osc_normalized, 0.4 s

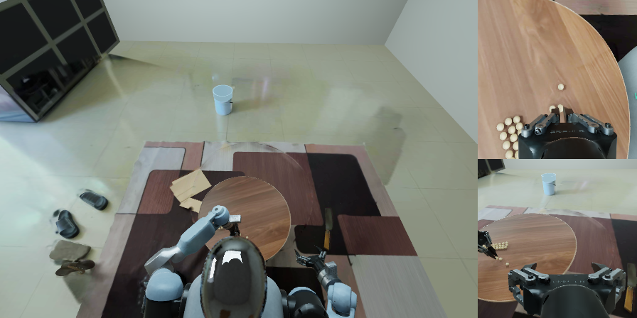R 291 -331 248, 77 22 -60, 26 -97 -3, 104. L 404 4 39, 0 -35 -94, -100 -1 1, 10. Camera -43 -9 1356, 62 3 -78, 6 -100 1

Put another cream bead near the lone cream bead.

[0.000, 0.000, 0.000, 0.000, 0.000, 0.000, -1.00, -0.018, -0.078, -0.063, -0.004, 0.004, -0.009, 1.00]
